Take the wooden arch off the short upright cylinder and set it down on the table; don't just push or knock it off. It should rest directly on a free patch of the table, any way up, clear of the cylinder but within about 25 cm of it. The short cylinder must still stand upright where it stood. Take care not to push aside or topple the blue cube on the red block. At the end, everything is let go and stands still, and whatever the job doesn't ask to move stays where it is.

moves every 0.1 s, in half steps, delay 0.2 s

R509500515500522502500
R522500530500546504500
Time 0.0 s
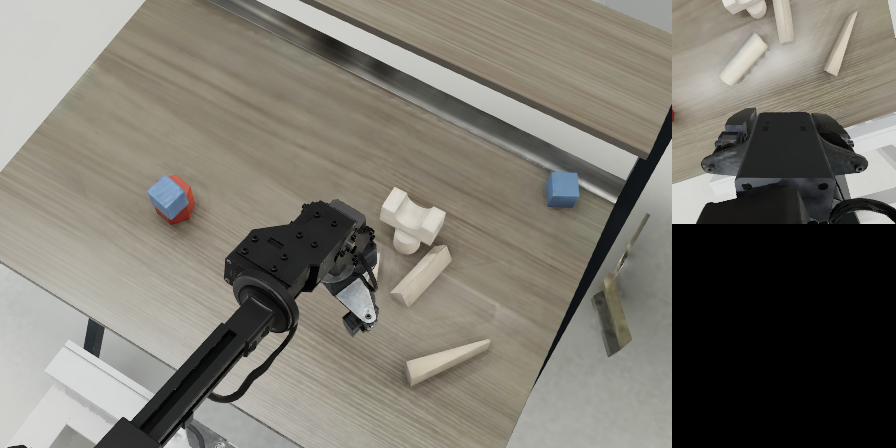C564 R501676321503599510441494580052

R540508561498566506500
R554518586495576508500
R565536603493578510500
R571550609493582510500
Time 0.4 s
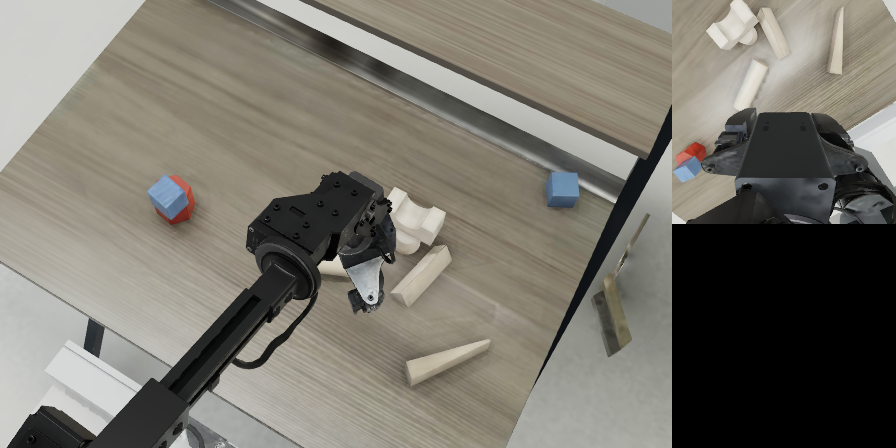C564 R506675329504599510475491596052

R562568595493576510500
R553582578493570510500
R529572542495552508500
R511560517498534506500
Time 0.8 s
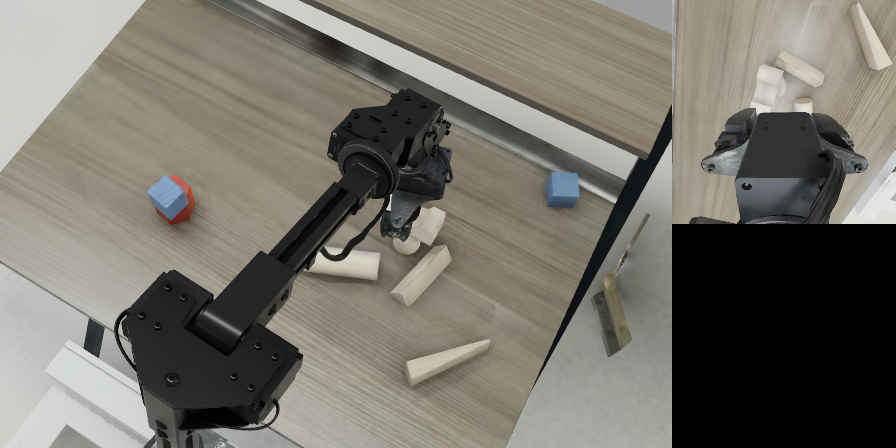C564 R520684348502600506532494594052

R504530502498518502500
R504512504
R504506502
R504504502
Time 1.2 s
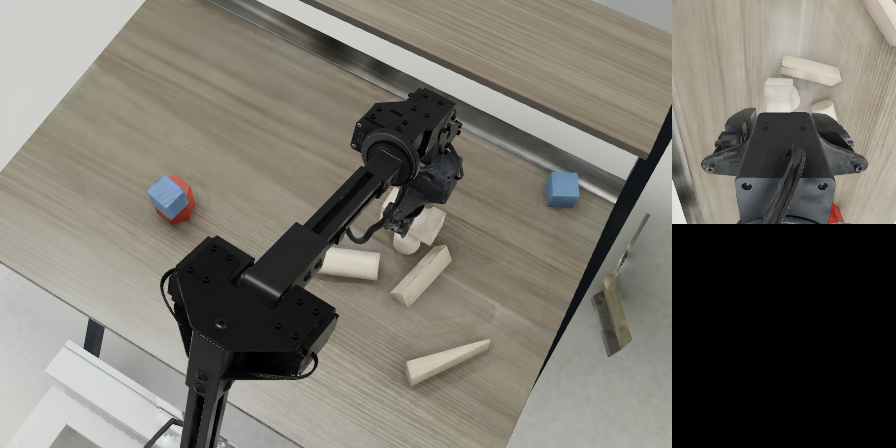C564 R522692351500600502551498586052

R504504502
R504506502
R502504504
hold
hold
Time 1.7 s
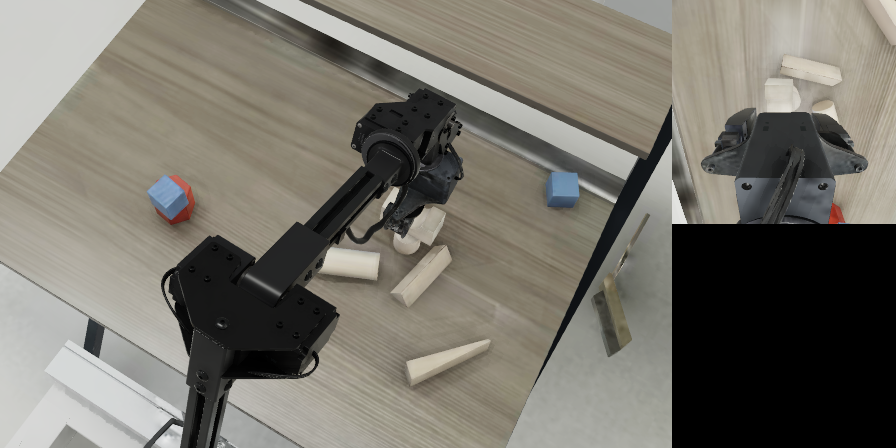C564 R523692351500600502551498586052

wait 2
R504514498
R508524499
R506536496
R502542496
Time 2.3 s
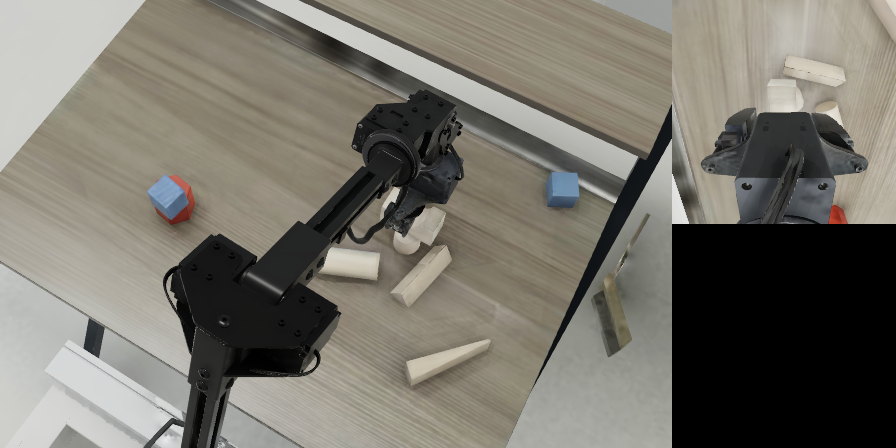C564 R523694352501600503551497586052

R502536494498500502491
R502528494498500502491
R500516494500500502470
R500506494500500502474
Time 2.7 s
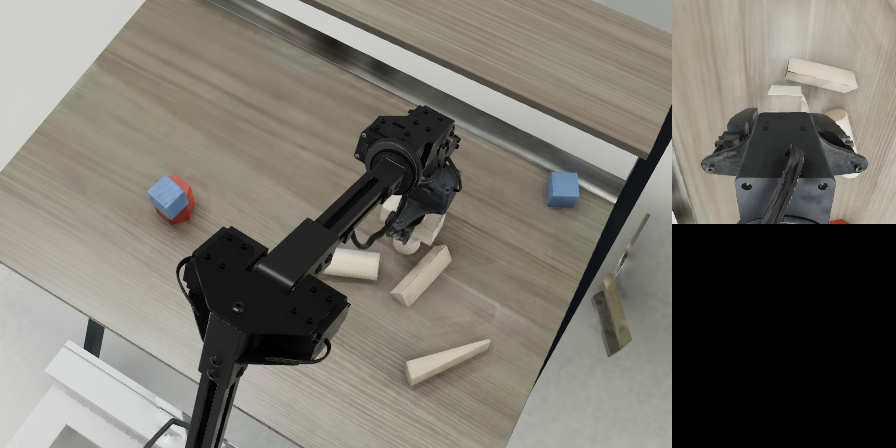C564 R523700352501600503551497586047

R500502496500500502485
R500502496498500502491
R500500496500500500491
R500502496500500500491
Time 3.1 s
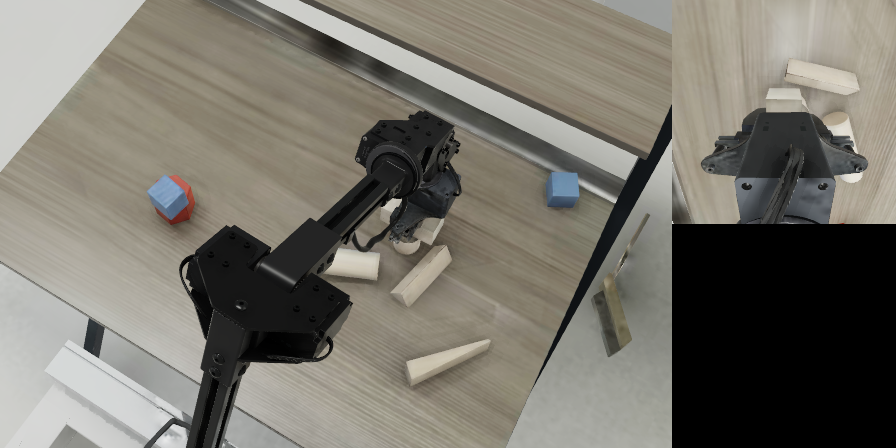C564 R523701352501600503551497586029

R502488498
R500474498
R500462498
R500452498
R502460502
R502472504
R500484502
R500486502
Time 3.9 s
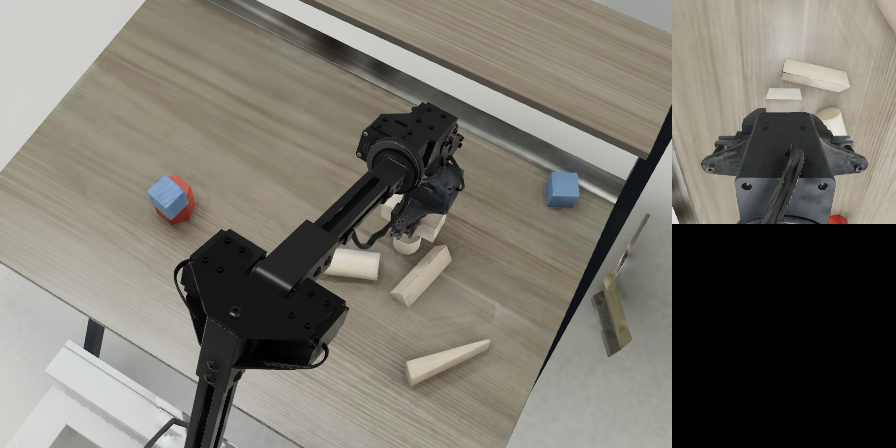C564 R523698351500600502552498585029

R500486502
R500484502
R500488502
R502492500
hold
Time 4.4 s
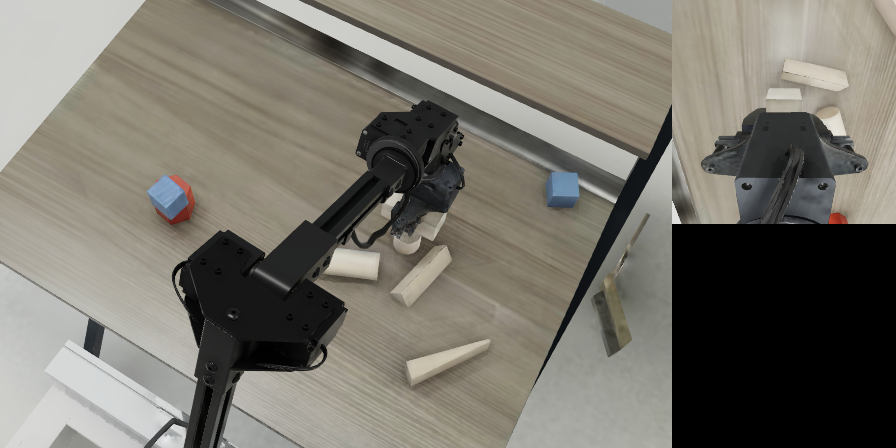C564 R523697351500600502552498585029

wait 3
R489500509
R479500517
R455502537
R434504554
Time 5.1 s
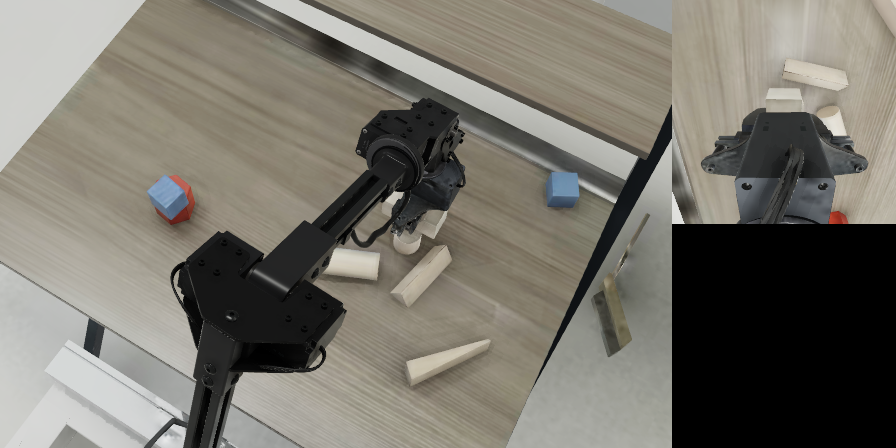C564 R523696352501600503552497585029

R415516568
R407526574498494502490
R420554559496494504490
R435574546496494502490
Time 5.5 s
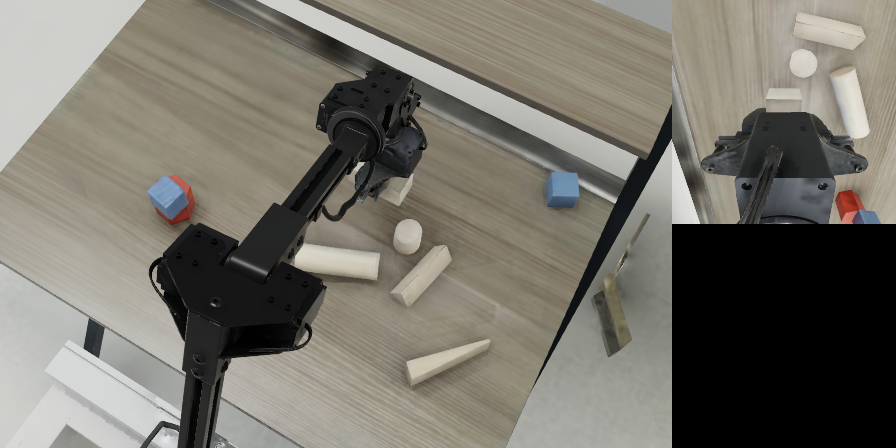C564 R513694362502600506553494584029

R462570523
R483558511
R496540504
R498534500
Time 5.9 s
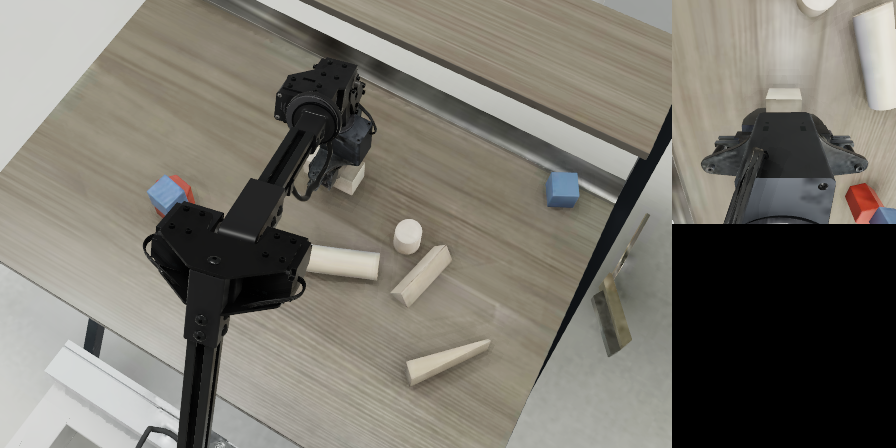C564 R503704369500600503551497586029

R496526500498500500514
R496520500498500500511
R496516500498500500507
R496516498
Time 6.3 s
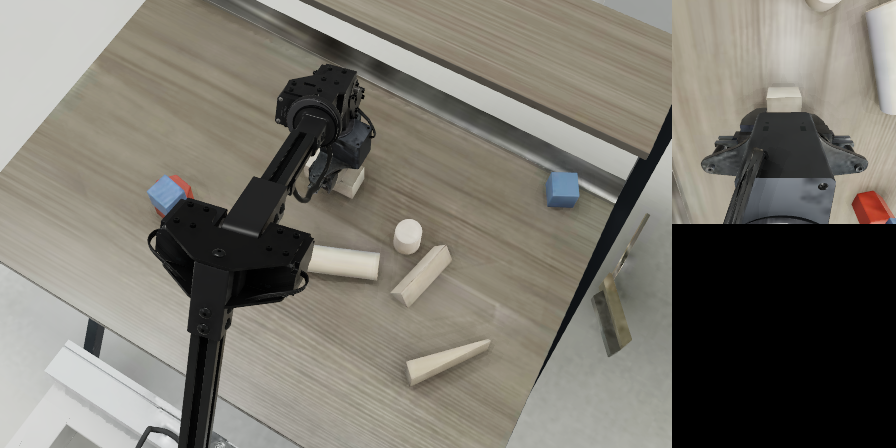C564 R503707370500600504551497586035

R496516500
R496516500
R498512498
R496506500
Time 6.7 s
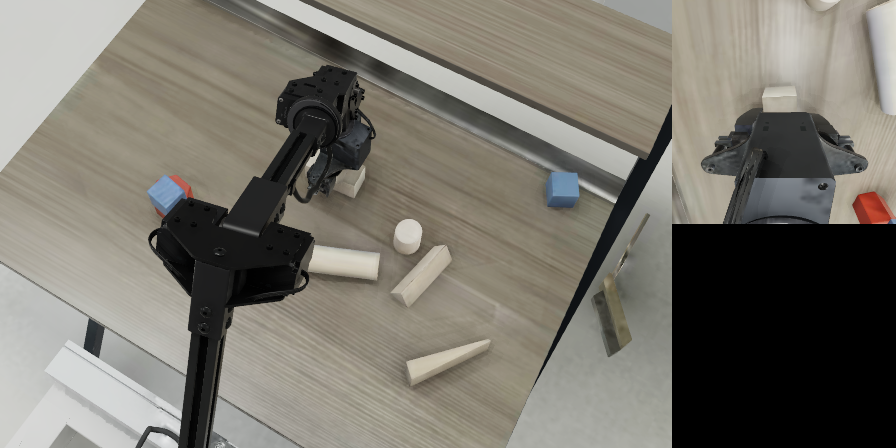C564 R503708370500600503552497586039

R496504500
hold
hold
hold
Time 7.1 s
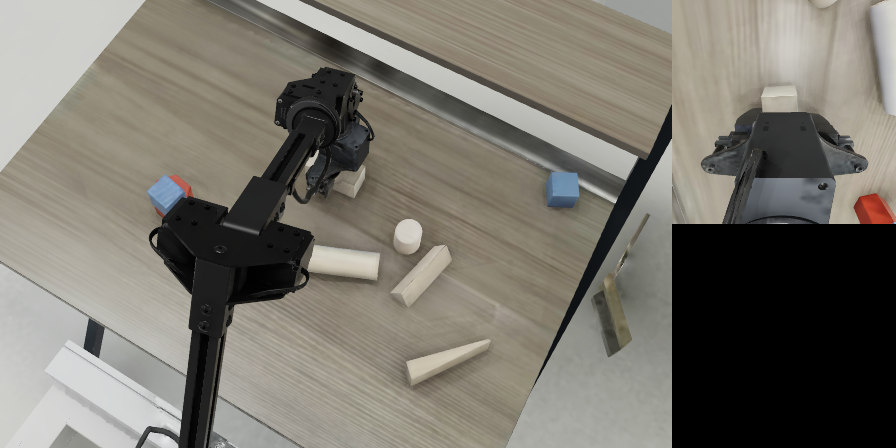C564 R502708370500600503551497586039

R500490500500500500514
R500480500500500500514
R500456500500500500508
R502434502
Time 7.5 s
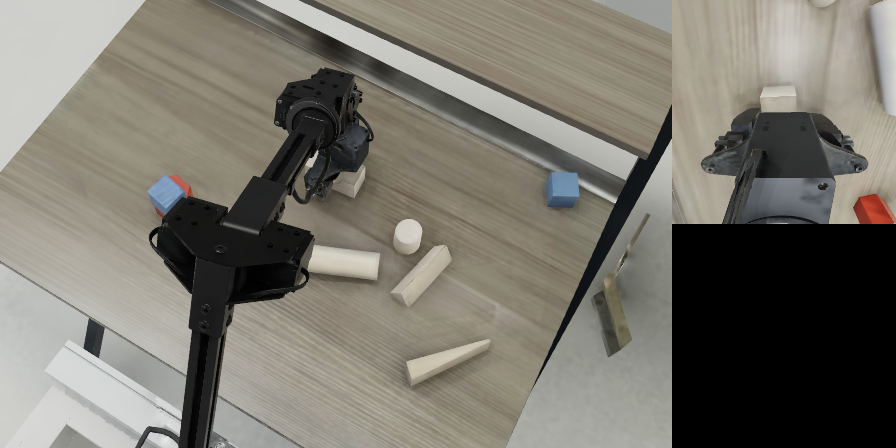C564 R502709370500600503551497586047

R502424502
R502418506
R502436504
R502450504
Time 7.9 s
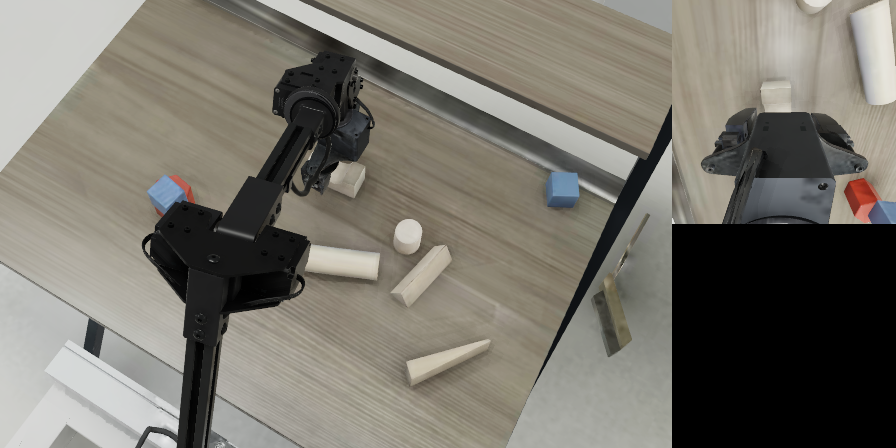C564 R502701369500600501552499586051

R500468502
R502478500
R502482500
R502484500
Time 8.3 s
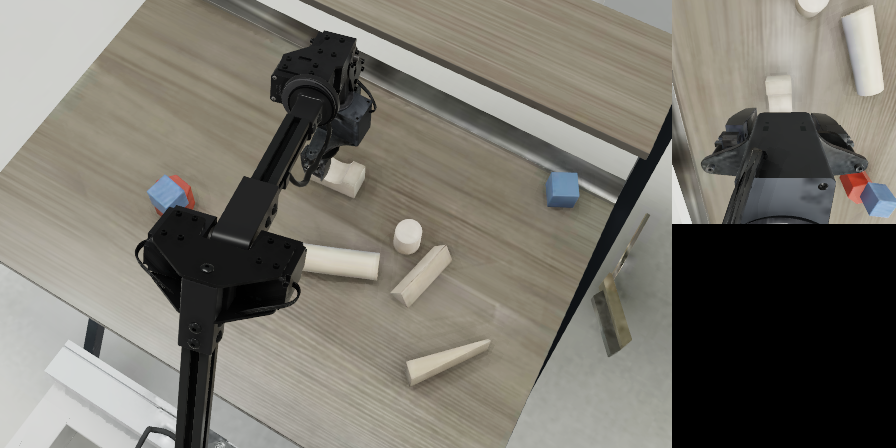C564 R502695369500600502552499586051

R502484500
R500484502
R502488502
R500492500
hold
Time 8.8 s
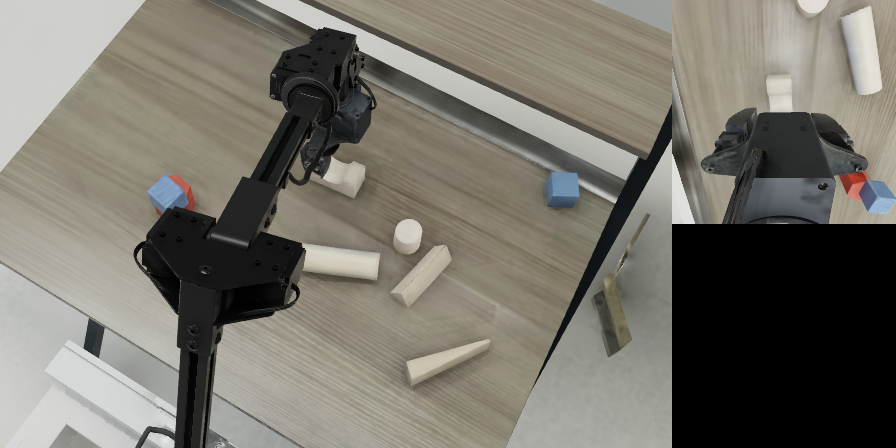C564 R502694369500600502552498586051

hold
hold
hold
hold
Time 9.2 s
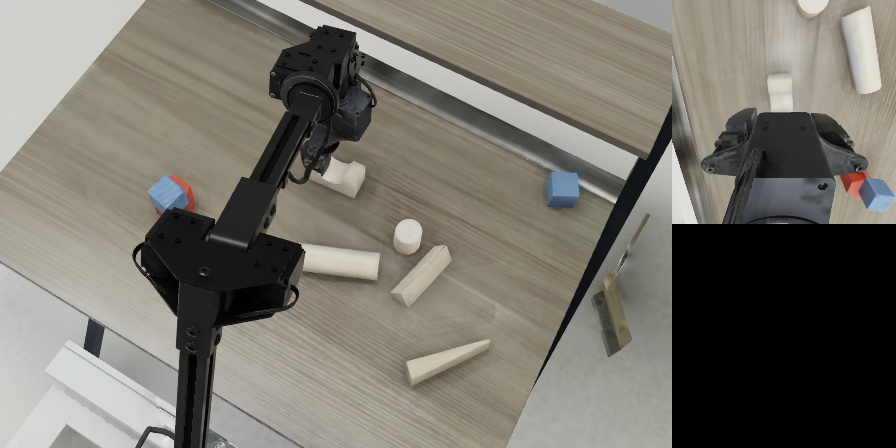C564 R502693370500600503552498586051

hold
hold
hold
hold
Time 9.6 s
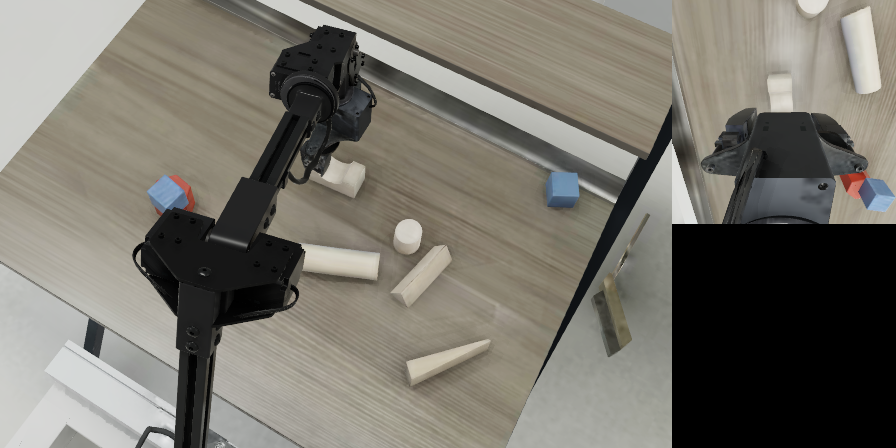C564 R502693369500600503552498586051

hold
hold
hold
hold
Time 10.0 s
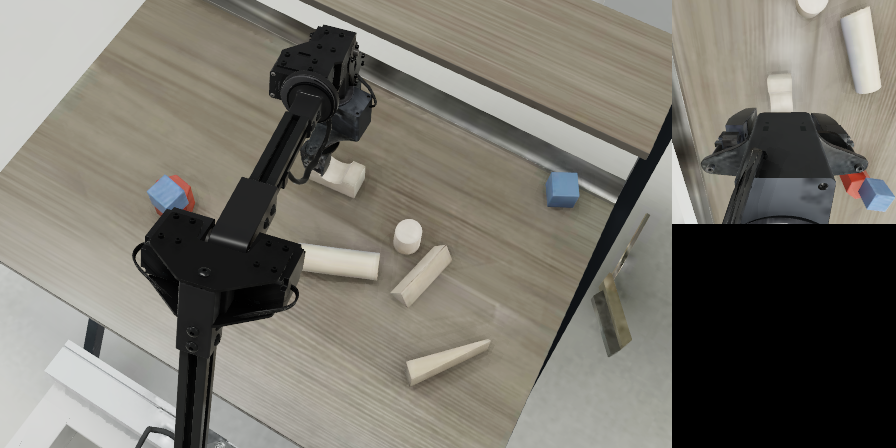C564 R502693369500600503552498586051

hold
hold
hold
hold
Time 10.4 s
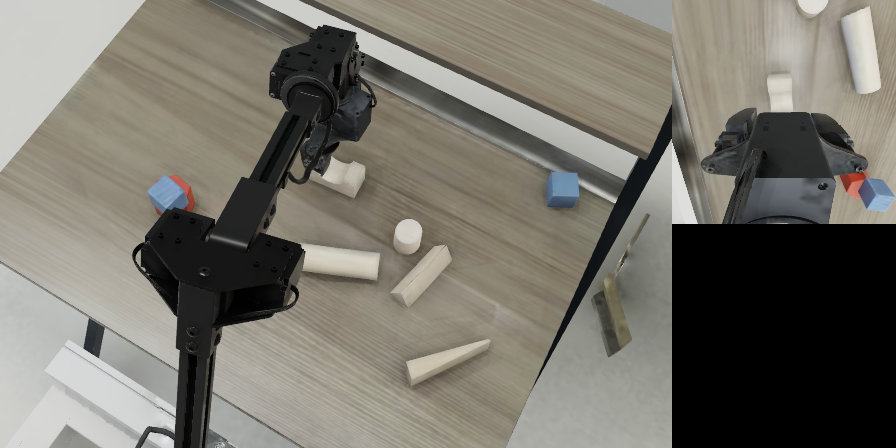C564 R502693369500600503552498586051

done
